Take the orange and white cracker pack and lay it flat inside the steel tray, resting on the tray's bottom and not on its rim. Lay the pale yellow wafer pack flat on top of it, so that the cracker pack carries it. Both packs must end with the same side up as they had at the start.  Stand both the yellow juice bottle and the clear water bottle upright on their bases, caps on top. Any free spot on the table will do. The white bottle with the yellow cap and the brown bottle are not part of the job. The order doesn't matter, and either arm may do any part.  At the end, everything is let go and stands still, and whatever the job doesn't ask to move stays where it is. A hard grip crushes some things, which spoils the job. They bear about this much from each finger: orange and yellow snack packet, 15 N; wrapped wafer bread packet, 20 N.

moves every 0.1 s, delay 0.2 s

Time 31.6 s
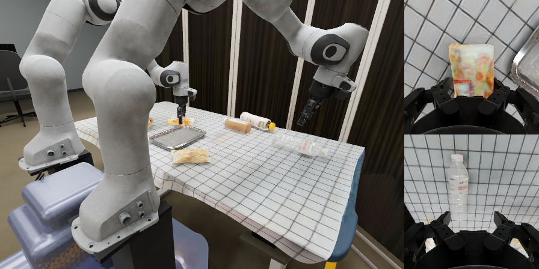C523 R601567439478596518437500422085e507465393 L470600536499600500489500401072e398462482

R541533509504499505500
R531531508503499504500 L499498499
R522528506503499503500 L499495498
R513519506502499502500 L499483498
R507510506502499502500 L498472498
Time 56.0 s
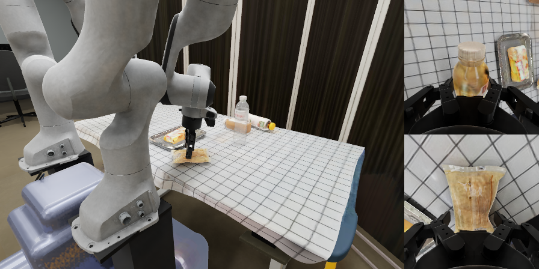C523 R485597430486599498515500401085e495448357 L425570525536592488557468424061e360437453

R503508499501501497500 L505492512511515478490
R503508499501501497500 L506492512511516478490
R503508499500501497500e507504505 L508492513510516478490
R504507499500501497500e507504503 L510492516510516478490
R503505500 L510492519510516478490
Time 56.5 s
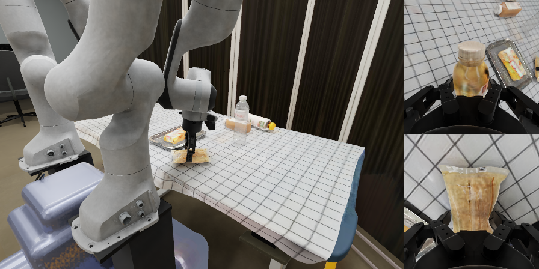C523 R486600429486599498515500401085e497449359 L426568529557581491531468411061e360438455

R502503500 L510492520510516477490
R501502501 L509493521510516477490
L508493522510516477490
L507493523510515477490
L507493524510515477490
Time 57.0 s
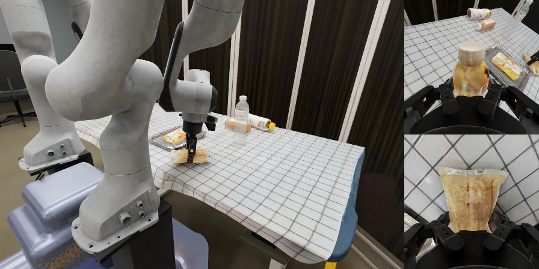C523 R487601429488599498515500401085e498450360 L429565534574566485503475403061e365440462

Re507505494 L507493524509515477490
R499500501500501501491e507505493 L507494523509515477490
R499500500500501501491 L507496523509514477490
R500500499500500500493 L507504521508512480490
R500501497 L506511518507510482490
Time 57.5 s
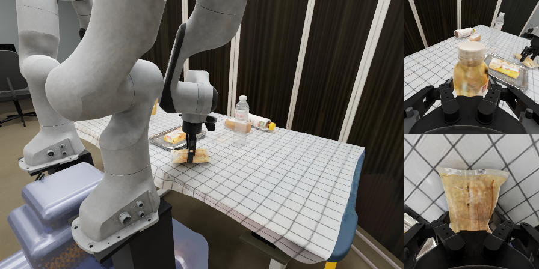C523 R486601430488599499514501401076e499450360 L430563540584548475478489403061e372446474

R500498497 L506520514504507486490
R501495497e501501487 L506526510502504489490
R502483499e493498476 L505525508501502492490
R502472501 L505521506500500493490
R502467502 L504510506500499494490
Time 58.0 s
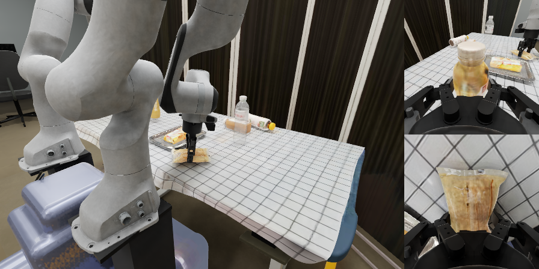C523 R487600430489599499514501401076e499451357 L431573543586539469467498406061e379454486

R500469501 L503500506500499494490
R498474499498499503500 L502497506500498495490
R495479498498498503500 L502498505500498496490
R494482498498498503500 L501498504500498496490
R495486498499498503500e501507479 L501498504500498496490
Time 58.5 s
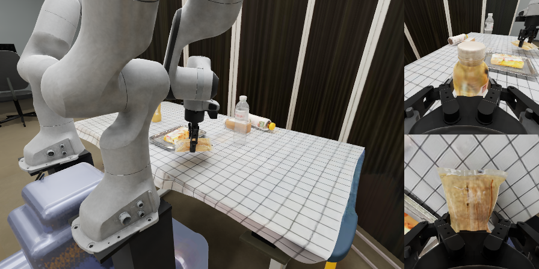C523 R489589433490600500512501401076e496451346 L432576544587538468466498406061e381458490

R496488497499498502500e501506482 L501498504500499496490
R497489497499498502500 L501498503
R497489497499498502500 L501498502
R497489498498498502500
R497491498498498502500
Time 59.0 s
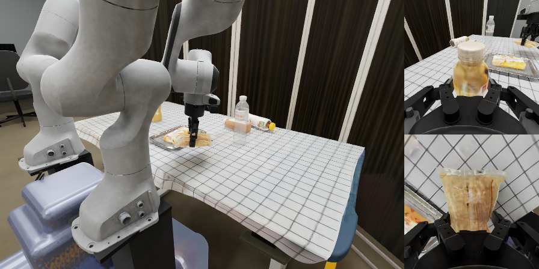C523 R489585434490599500512502401076e497453340 L432576545589535469468499405061e381459491

R497493497498498502500
R496496496498497501500
R496498494498497501500
R496499494498497501500
R496500493498497502500
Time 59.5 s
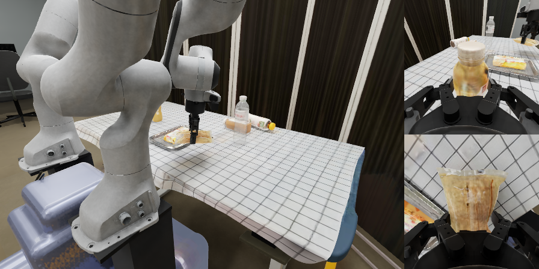C523 R490583435489599501512502401076e497454337 L432576545589535469467500405061e381459491

R496500493497497502500
R496500494498498501500
R496500496
R497501498
R498502497
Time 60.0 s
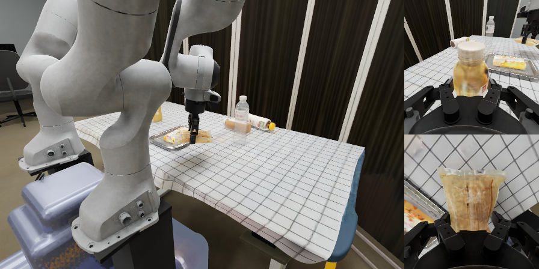C523 R489582434488599499514501401076e497454337 L432576545589535469467500405061e381459491

R499502498
R501501499
hold
hold
hold
